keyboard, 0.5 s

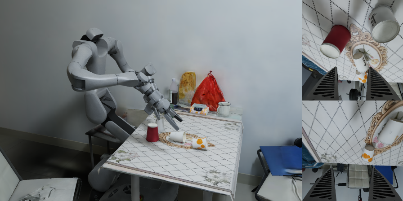R 159 684 1477, 68 71 -17, 24 0 97, 109. L 83 737 1700, 36 75 -56, 70 18 69, 88. Camera 878, 0 34 94, 100 0 0

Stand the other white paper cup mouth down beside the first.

R> z2 L> d43 f19 s19 i6 q13 j10
